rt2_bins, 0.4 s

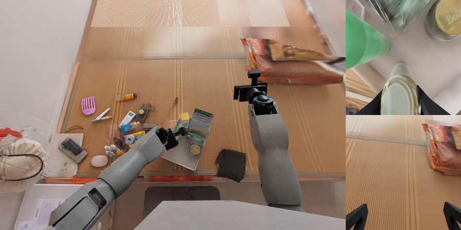R 610 -289 390, 81 -9 -58, 0 -99 15, 89. L 421 57 110, 12 -30 -95, -92 -40 1, 34. Base. Camera 161 61 1077, 40 0 -91, -1 -100 0

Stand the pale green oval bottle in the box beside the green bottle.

0 128 128 128 128 128 128 1 130 124 121 128 126 127 107 128 128 128
